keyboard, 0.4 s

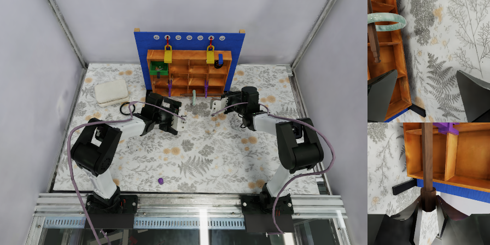R 206 866 640, -49 46 74, 0 -85 53, 20. L -38 900 564, 68 58 44, -13 69 -71, 92. Camera 981, 0 87 50, 100 0 0

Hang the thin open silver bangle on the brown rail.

R> x12 L> a24 f6 s25 k9 q5 j13
